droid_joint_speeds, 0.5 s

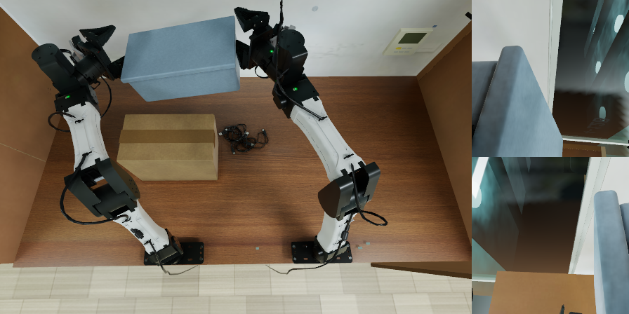R joints 23 114 113 4 -14 91, 544 29 453, 80 60 5, 3 3 -100, 94. L joints 26 117 110 2 59 -88, 557 371 394, 85 -53 -4, 6 2 100, 94. Camera 6 44 902, 37 -1 -93, -1 -100 0

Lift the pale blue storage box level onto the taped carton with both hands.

[0.00, -0.07, -0.06, 0.02, 0.01, 0.00, 0.00, 0.02, -0.05, -0.06, 0.01, 0.03, 0.00, 0.00]
